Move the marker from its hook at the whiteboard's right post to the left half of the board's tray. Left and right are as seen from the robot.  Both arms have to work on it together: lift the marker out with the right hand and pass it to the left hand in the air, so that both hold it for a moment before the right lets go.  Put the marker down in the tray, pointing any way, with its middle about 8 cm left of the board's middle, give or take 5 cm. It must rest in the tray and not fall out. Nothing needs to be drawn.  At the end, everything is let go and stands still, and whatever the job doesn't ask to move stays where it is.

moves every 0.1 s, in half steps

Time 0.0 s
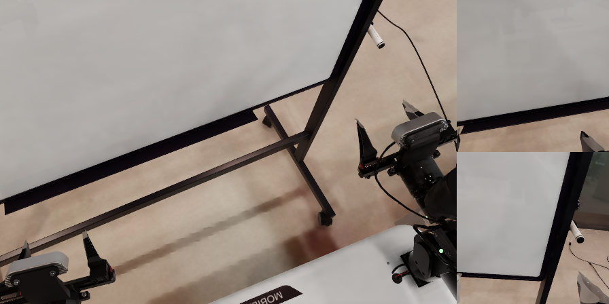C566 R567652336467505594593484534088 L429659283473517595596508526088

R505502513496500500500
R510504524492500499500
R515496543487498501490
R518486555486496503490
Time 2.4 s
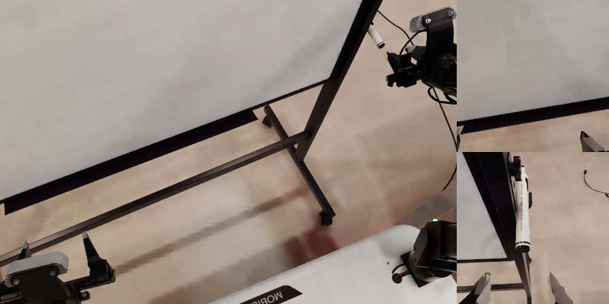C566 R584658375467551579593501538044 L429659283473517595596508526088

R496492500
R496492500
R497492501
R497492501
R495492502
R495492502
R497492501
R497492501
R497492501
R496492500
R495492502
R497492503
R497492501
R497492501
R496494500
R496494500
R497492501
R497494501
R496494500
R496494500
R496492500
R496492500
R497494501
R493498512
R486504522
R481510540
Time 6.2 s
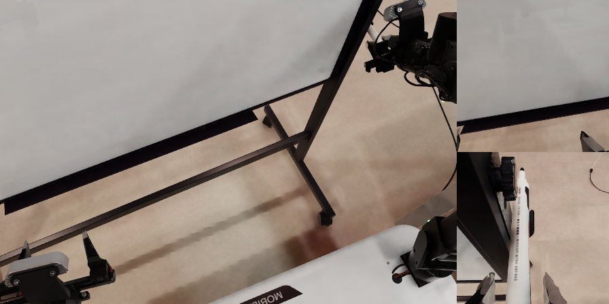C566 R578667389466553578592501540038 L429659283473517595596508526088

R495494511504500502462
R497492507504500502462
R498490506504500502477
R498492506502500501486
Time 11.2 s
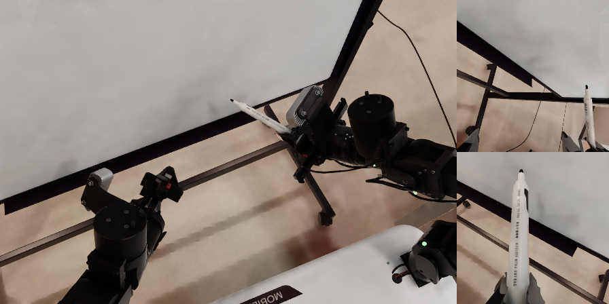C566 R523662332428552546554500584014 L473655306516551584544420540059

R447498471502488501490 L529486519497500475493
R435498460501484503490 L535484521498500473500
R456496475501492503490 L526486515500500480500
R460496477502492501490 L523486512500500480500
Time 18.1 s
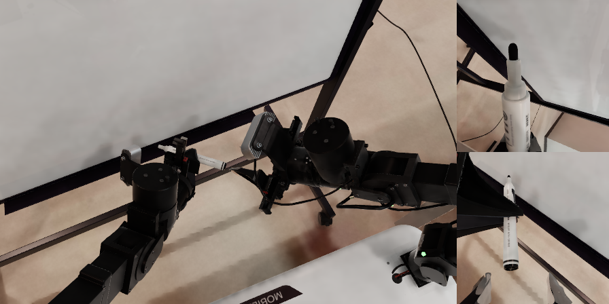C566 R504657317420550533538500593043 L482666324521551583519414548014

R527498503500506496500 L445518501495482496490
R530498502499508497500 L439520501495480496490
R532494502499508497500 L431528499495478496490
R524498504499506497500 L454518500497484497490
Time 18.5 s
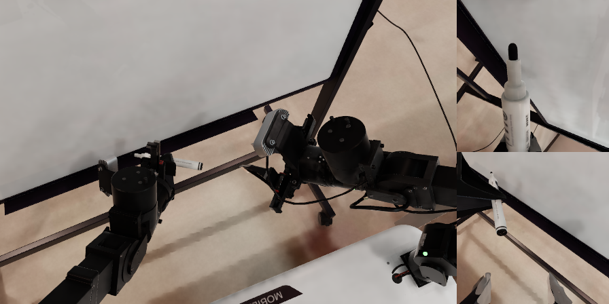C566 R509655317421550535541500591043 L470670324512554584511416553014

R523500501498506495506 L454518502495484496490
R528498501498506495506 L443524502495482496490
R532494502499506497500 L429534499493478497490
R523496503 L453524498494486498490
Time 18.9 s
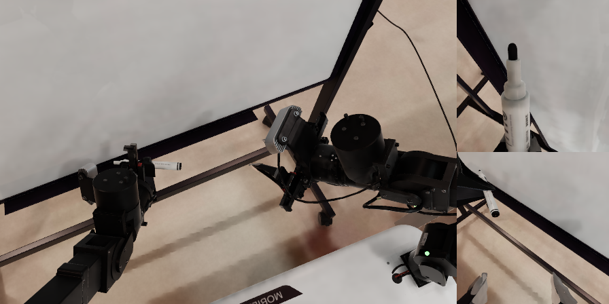C566 R513652318422550538543500590049 L459675324503557582504418557014

R519498501499504497500 L454522500495486496490
R522500500497504497500 L444526500495482496490
R526496500497506497500 L431534499493478497490
R518498499 L454522500494484498490
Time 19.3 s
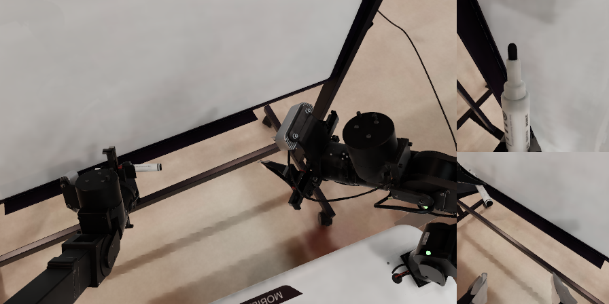C566 R517651318423551539545500589049 L448680324494560580497420560014

R513500501 L454520500495484496490
R512498503 L443524502495482496490
R512494503501504498500 L428530500494478498490
R509496499 L454520502496486498490
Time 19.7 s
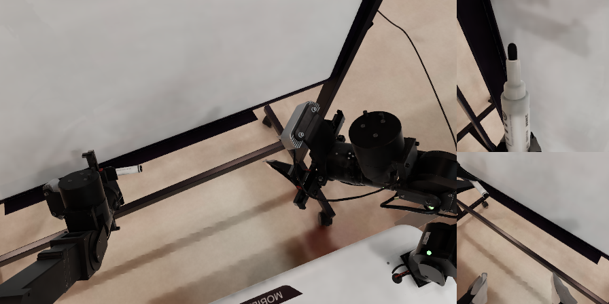C566 R519650318424551540547500589049 L437686323486563576489423562014

R504500500 L455518503497486497490
R504502502 L442522504495482496490
L428530500493476497490
L454522500496484498490
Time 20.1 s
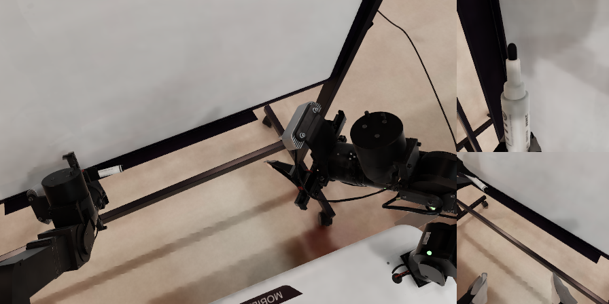C566 R519650318424551540547500589049 L426691323478566572481425563014

L456526501496486498490
L449528507497486497490
L448530506497484497490
L465520505499490497490
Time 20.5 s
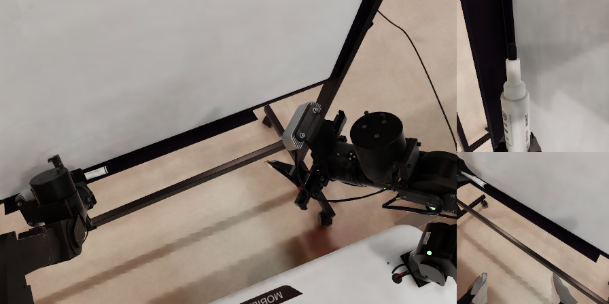C566 R519650318424551540547500588049 L417696324473568568476427564014

L477520508499494497490
L485520511
L487520510
L490516509
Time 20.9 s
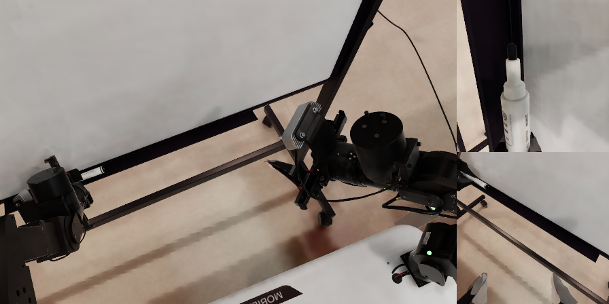C566 R519650318424551540547500588049 L414700325472569567474427564014

L491510507
L493510506
L495510507
L495512507
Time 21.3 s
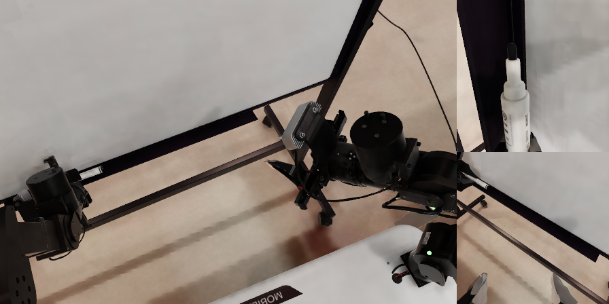C566 R519650318424552540547500588049 L413703326472569567474427563014

L495512507
L496508505
hold
hold
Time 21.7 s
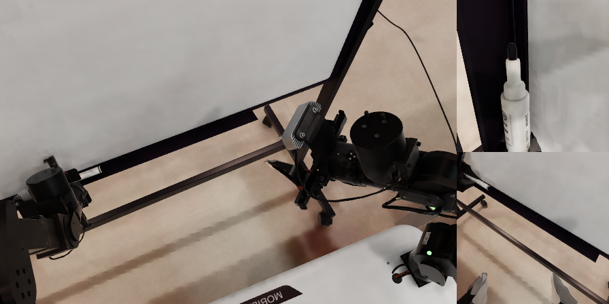C566 R519650318424552540547500588049 L412704327472569567474427563014

hold
hold
L502500501500498500514
L501500498500498500512
L501500498500498500509
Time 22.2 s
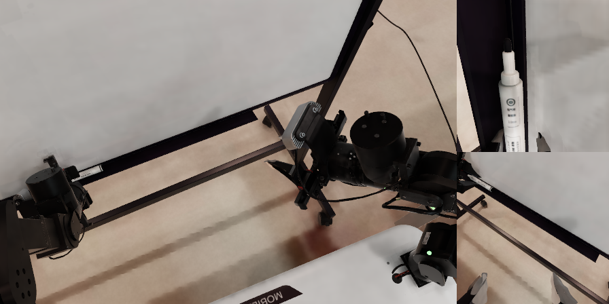C566 R519650318424552540547500588049 L412704327472568567474427563025

hold
hold
hold
L502492490
L506482485
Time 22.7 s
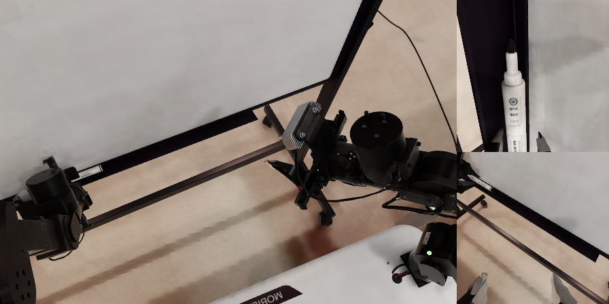C566 R519650318424552540547500588049 L412703326471568567473427563025

L512462470
L520446458
L522438448498500499517
L523438445496500498517
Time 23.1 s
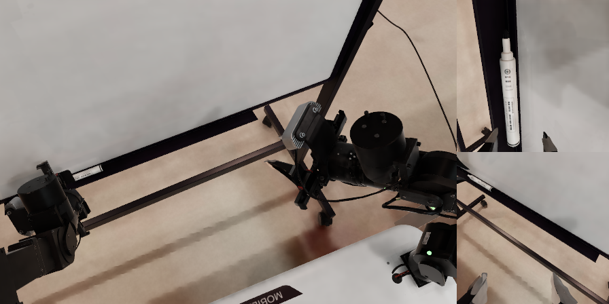C566 R519650318424552540547500588049 L415692319471567568474426562037

L519456456496500498515
L516472468496500498507
L508492480
L505500489
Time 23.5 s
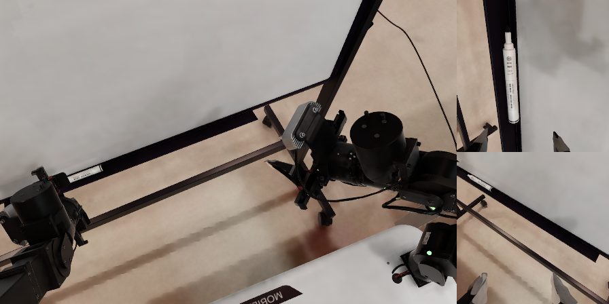C566 R519650318424552540547500588049 L417686314471568568473426562047

L502504494
hold
hold
hold
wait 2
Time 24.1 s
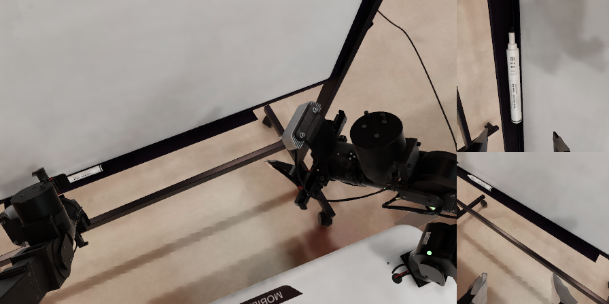C566 R519650318424552540547500588049 L417686313471568567473427563047

hold
hold
hold
hold
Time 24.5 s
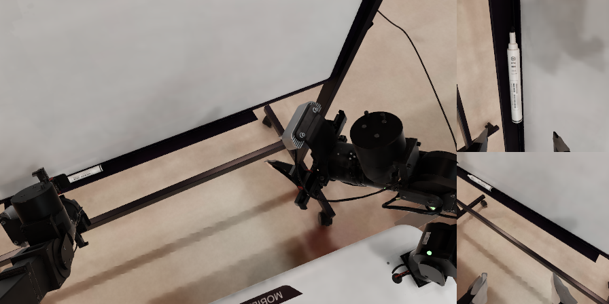C566 R519650318424552540547500588049 L417686313471568567473427563047

hold
hold
hold
hold
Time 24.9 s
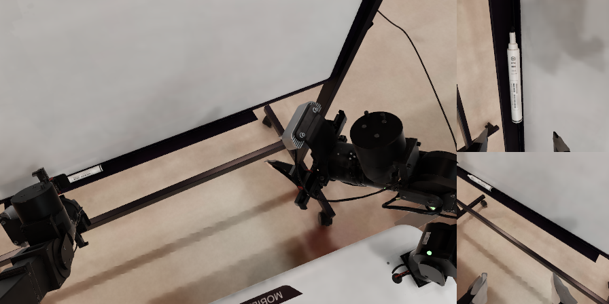C566 R519650318424552540547500588049 L417686313471568567473427563047

done
